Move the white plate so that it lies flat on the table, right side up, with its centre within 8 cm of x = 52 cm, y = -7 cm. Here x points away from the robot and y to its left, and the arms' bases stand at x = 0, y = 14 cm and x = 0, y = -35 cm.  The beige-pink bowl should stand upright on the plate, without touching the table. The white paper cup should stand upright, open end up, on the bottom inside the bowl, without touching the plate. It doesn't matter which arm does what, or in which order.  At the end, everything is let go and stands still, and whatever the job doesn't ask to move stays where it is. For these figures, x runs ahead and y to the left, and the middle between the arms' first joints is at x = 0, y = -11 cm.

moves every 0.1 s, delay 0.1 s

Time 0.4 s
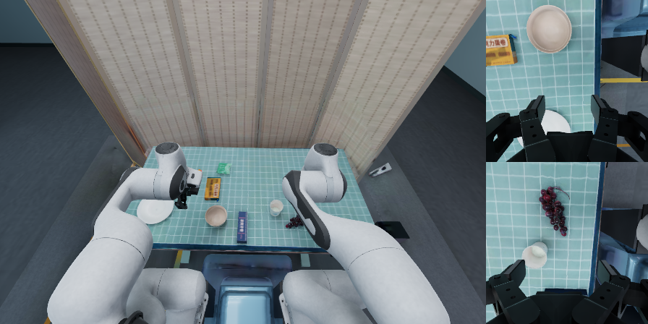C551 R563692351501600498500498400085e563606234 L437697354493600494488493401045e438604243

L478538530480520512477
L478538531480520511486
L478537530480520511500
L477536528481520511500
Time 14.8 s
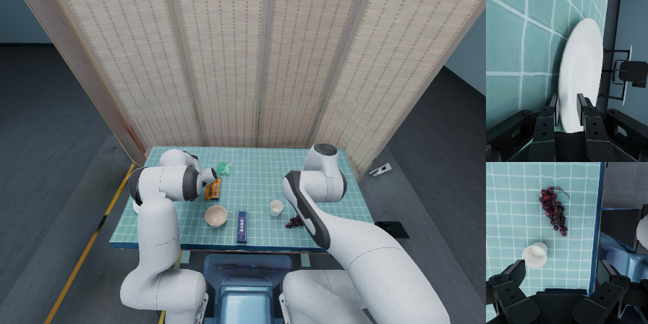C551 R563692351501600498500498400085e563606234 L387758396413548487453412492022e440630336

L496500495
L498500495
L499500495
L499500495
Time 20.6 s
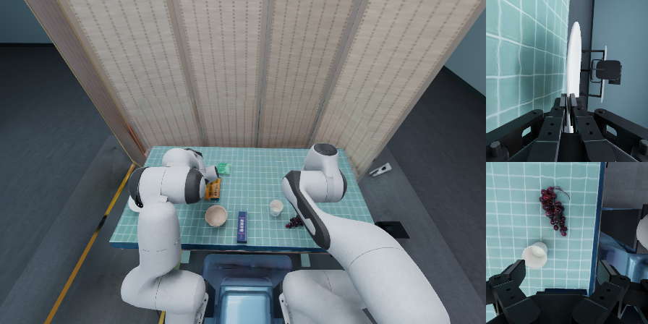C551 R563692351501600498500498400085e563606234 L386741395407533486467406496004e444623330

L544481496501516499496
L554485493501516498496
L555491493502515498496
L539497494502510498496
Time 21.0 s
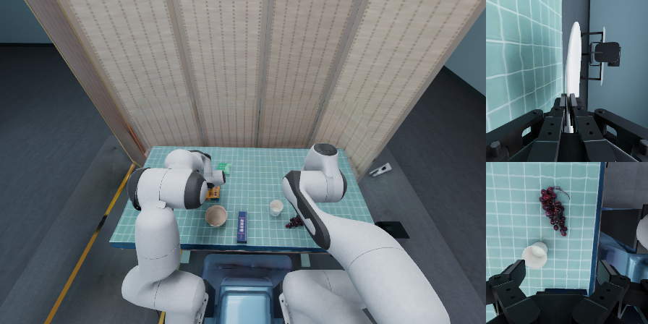C551 R563692351501600498500498400085e563606234 L399736394405533502467405503004e448619325

L535500495503509498496
L535502496503509499496
L541502497503511499496
L534502498503509499496
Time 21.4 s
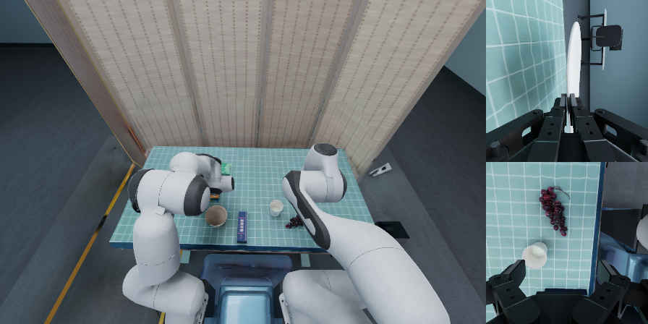C551 R563692351501600498500498400085e563606234 L410736392406533511468406507004e451616320

L538500497503509499496
L539498497503510499496
L544497497503511499496
L534497497503508499496
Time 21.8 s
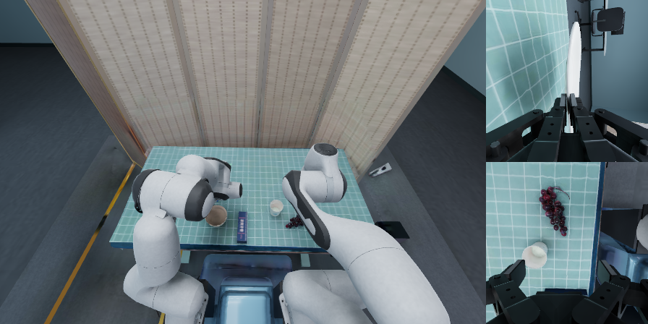C551 R563692351501600498500498400085e563606234 L422736391408534522468406511004e454614317

L536496497503509499496
L538496497503510499496
L543496497504511499496
L535497497504508499496
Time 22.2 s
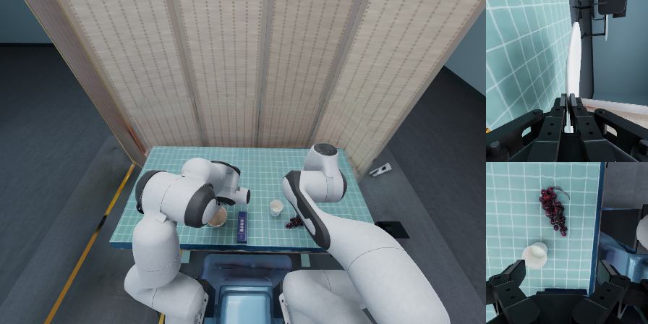C551 R563692351501600498500498400085e563606234 L434735390412534532469406515004e457613314

L537496497504509499496
L539496498503509499496
L543496497503511499496
L534496498503508499496
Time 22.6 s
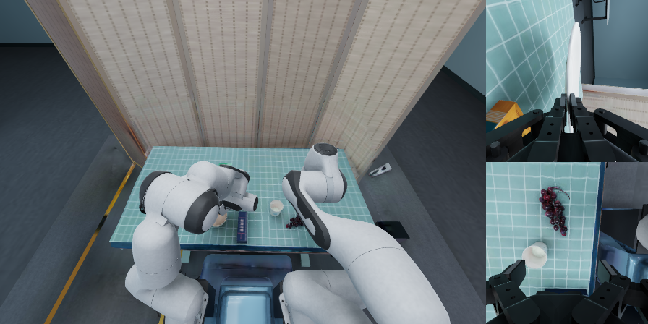C551 R563692351501600498500498400085e563606234 L446735389416535541470406518004e460612312

L536496497503509500496
L538496497503509499496
L544496497503511499496
L535496498503508499496
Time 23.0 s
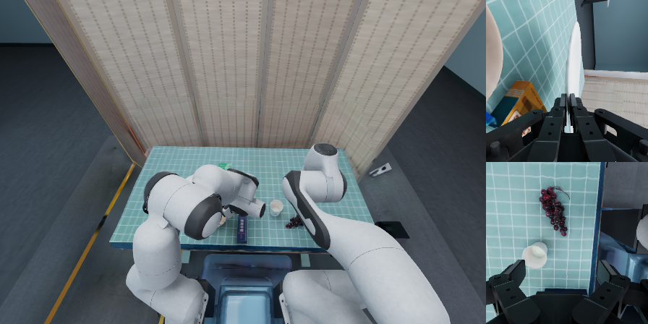C551 R563692351501600498500498400085e563606234 L457735388421535550472406521004e462612310

L537496498503509499496
L539496498503509499496
L545496498503511499496
L536497498502508499496
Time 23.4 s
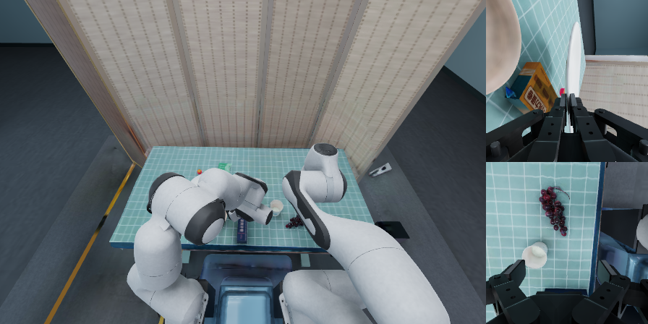C551 R563692351501600498500498400085e563606234 L468734386427534559475406523004e465612308

L538496498502509499496
L541496499502509499496
L546496500502511499496
L538497501502508499496
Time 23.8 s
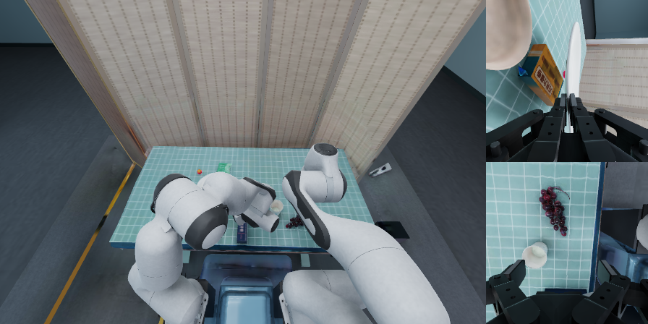C551 R563692351501600498500498400085e563606234 L479733384434534567477406526004e467611306

L541497501502508499496
L544497502501509499496
L550497503501510499496
L541499503500508499496
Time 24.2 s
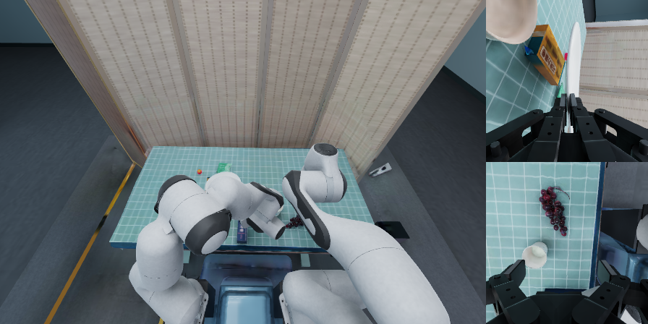C551 R563692351501600498500498400085e563606234 L491732383442534574480406527004e469611304

L542504503500509499496
L544510503500511500496
L549514503499513500496
L543531502496509498496
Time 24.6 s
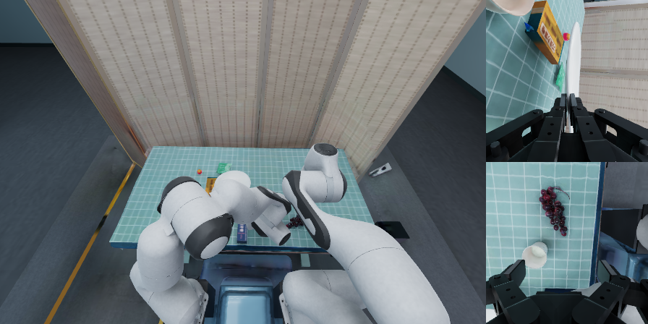C551 R563692351501600498500498400085e563606234 L502730382451532581484405527004e471612303

L535547502492504495496
L526556505490500494496
L519550507492499495496
L514548509493498495496
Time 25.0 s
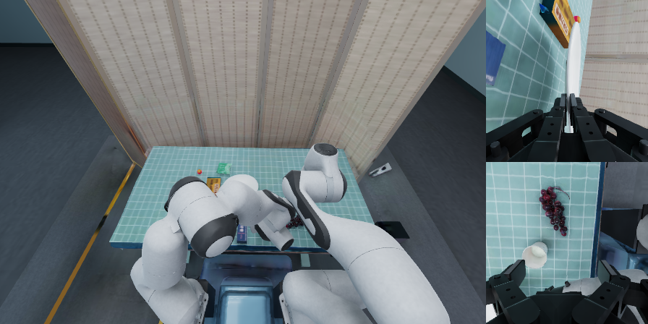C551 R563692351501600498500498400085e563606234 L509739380456538582484408535004e474615305

L510544510494497495496
L508541509495497494496
L507537509496497494496
L507534508496497494496
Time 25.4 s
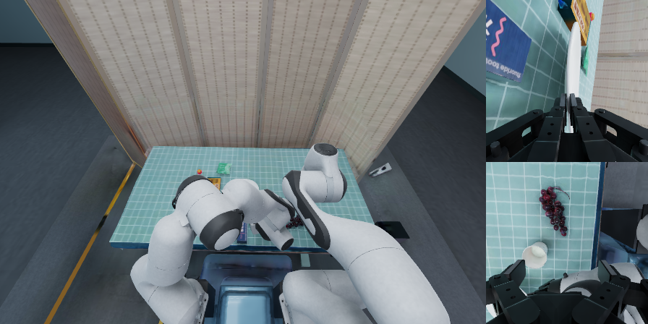C551 R563692351501600498500498400085e563606234 L509747380457542580484409539004e477619309

L507531508497497494496
L507528508497497494496
L507527508497497494496
L507528507497497494496
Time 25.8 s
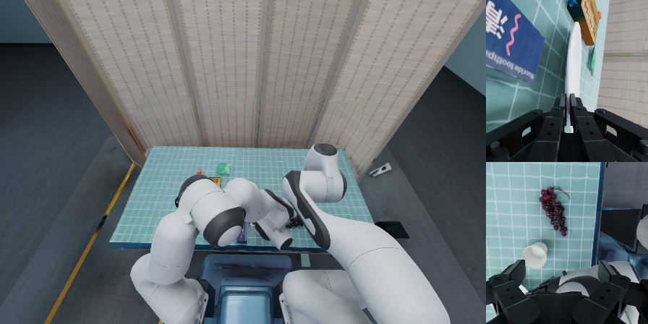C551 R563692351501600498500498400085e563606234 L509750380457544579483410540004e478620311

L507529507497497494496
L507529506497497494496
L507528506496497494496
L507527505496497494496
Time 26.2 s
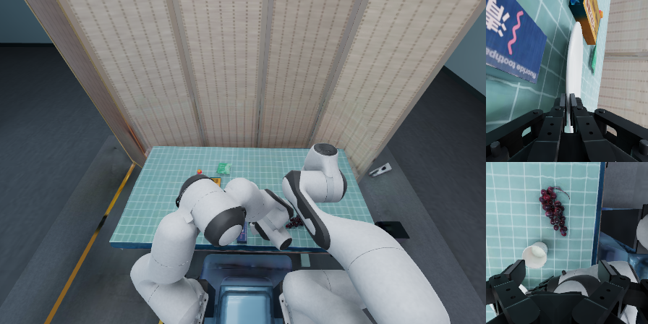C551 R563692351501600498500498400085e563606234 L509751381458543579483410540004e478621312

L507527505496497494496
L507526505496497494496
L507526505496497494496
L506524505497497495496
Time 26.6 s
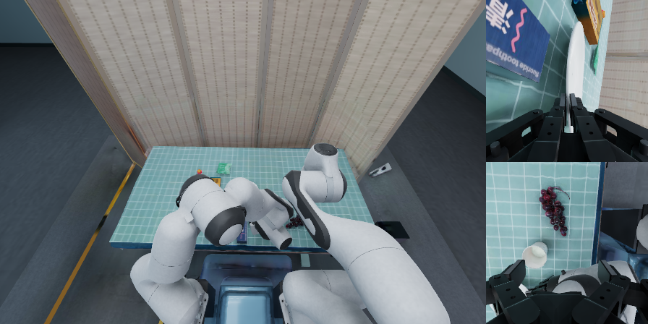C551 R563692351501600498500498400085e563606234 L510752381458545579480411541004e478622313

L504521503497498497496
L502516500
L501510498
L500503497
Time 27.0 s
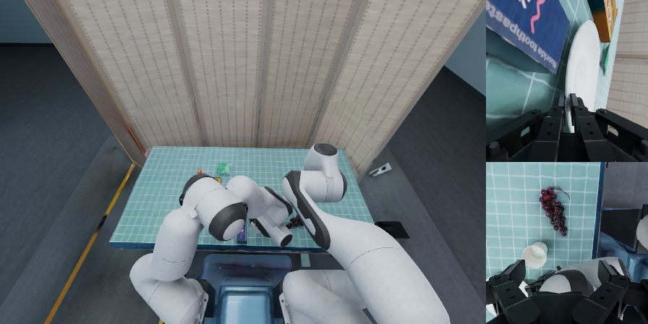C551 R563692351501600498500498400085e563606234 L511758383458549577477413543006e479625316

L500497497
L499495497
L499494497
L499494497
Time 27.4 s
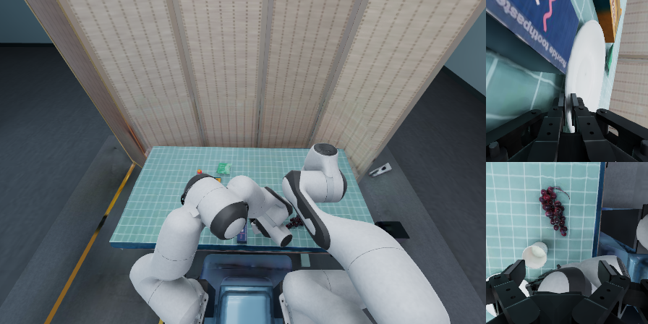C551 R563692351501600498500498400085e563606234 L511759383458549576477413543007e479626316

L499494498
L499494498
L499494498
L499494498
L498494498
L498494498
L497495499
L497496499
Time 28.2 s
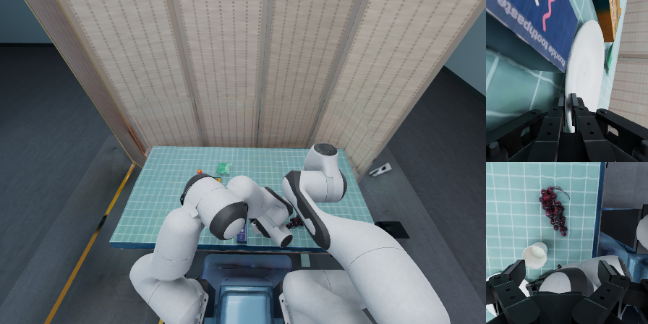C551 R563692351501600498500498400085e563606234 L512758382458549577477413543006e479625316

L498498500
L498499500
hold
hold
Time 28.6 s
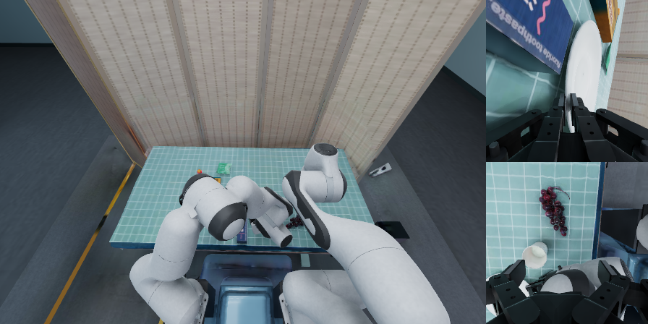C551 R563692351501600498500498400085e563606234 L511757382458549577477413543006e479624316

hold
L499501500500499501514
L499501500500499501511
L499501500500499501511
L499501500500499501507
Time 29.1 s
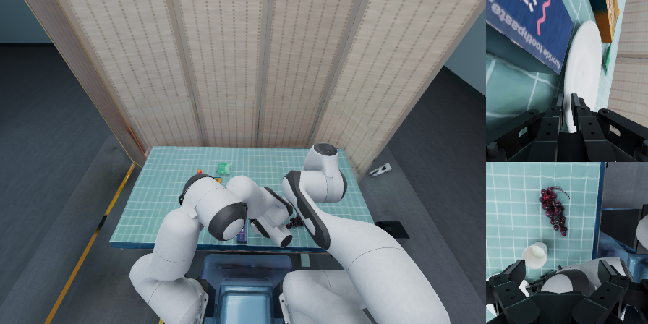C551 R563692351501600498500498400085e563606234 L511758382458549577477413543018e479624316

hold
L501500502
L502500502
L502499502
